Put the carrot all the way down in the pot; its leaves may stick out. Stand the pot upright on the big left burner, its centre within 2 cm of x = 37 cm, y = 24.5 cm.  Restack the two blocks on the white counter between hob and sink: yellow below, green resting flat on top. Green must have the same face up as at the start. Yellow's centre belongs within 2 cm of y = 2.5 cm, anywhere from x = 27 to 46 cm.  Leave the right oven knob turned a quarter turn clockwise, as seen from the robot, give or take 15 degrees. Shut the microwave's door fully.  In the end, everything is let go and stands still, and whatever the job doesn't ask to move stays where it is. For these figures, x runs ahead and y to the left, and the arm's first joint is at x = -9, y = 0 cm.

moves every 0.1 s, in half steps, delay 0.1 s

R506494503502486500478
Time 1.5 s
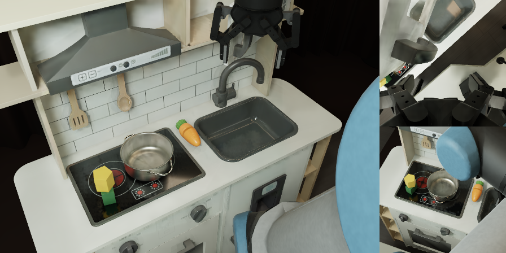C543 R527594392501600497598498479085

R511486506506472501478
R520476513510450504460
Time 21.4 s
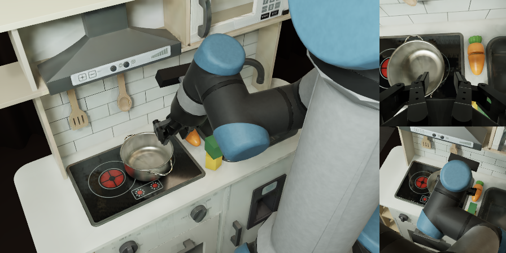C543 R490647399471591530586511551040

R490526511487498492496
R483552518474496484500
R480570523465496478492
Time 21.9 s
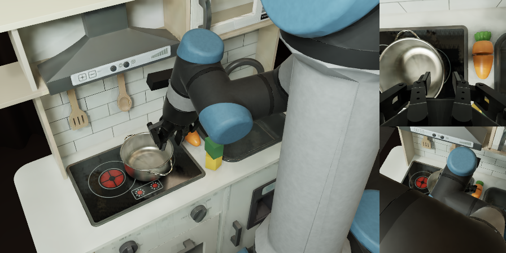C543 R488655402479597515585511551034

R493530507493498495500
R498508500500500500468
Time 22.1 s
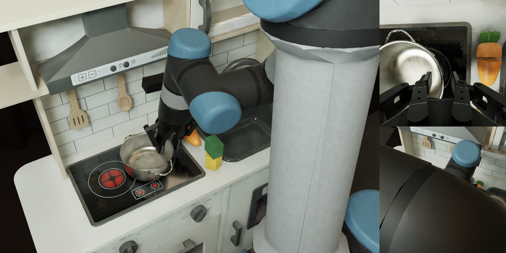C543 R486660404482598509585511551032

R500502500500500500468
R500500500498500500471
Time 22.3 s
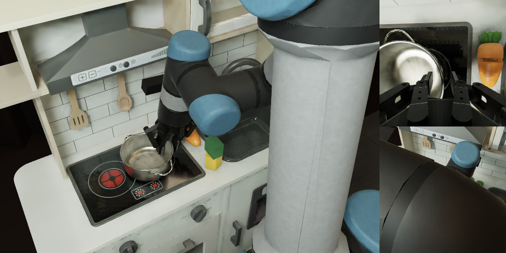C543 R486660404482598509585511551021

R500500500500500498487
R500500500500500500494
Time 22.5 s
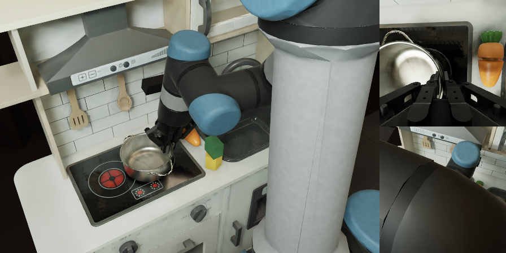C543 R486660404482598509585511551006

R500500500500500500494
R500500500500500500494
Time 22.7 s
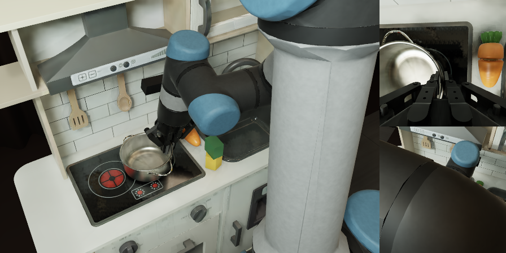C543 R486660404483598509585511551006

R487480492500504500494
R474462484500508500494
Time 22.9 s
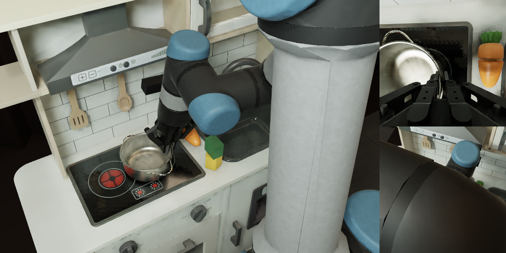C543 R486660403483598509586511551006

R437466462500516500494
R409486445500524500494
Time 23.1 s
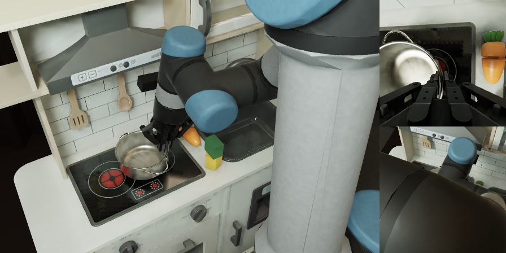C543 R483657401483598509587511548006

R408500443500524500494
R426502456500520500494
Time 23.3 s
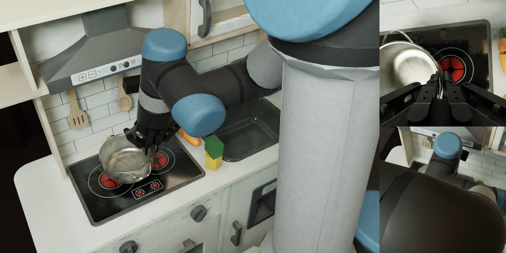C543 R475656396484598510591511541006

R461500478500510500494
R481500491
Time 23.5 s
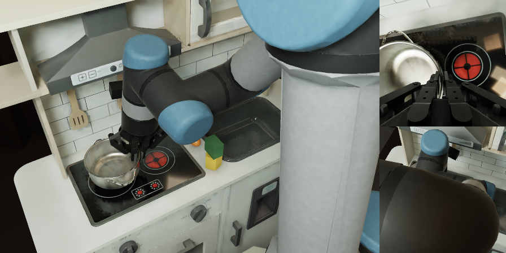C543 R469656392485598511593510536006

hold
hold
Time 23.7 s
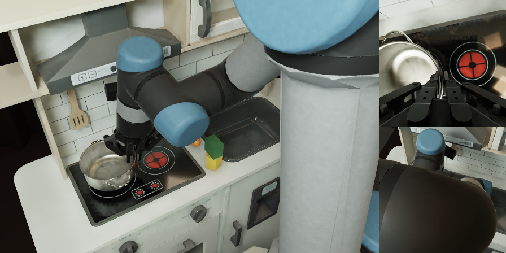C543 R468656392485598511593510535006

R500510502
R500522500
R500524500
